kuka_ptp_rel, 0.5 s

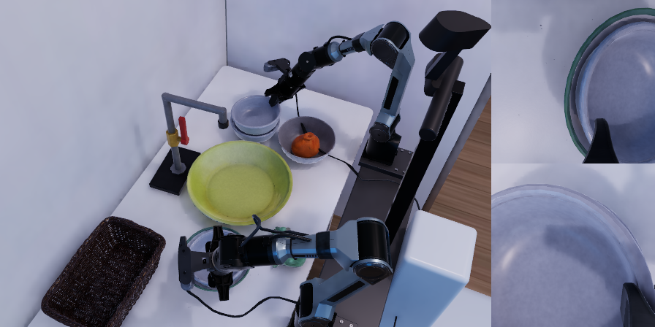R joints -7 92 -46 23 23 6, 358 -314 100, 47 9 -88, -45 -83 -32, 7. L joints 19 67 -43 -21 57 -4, 240 320 166, 34 -20 -92, 49 -79 36, 50. Camera -46 754 1186, 27 -57 -78, -90 -43 0

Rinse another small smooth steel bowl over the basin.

R: PTP_REL {A1 0.17, A2 -1.77, A3 -2.25, A4 -3.35, A5 3.68, A6 3.58}
R: GRIP(0.0)
L: PTP_REL {A1 -0.14, A2 0.08, A3 -0.07, A4 0.06, A5 -0.06, A6 -0.13}
L: GRIP(50.0)
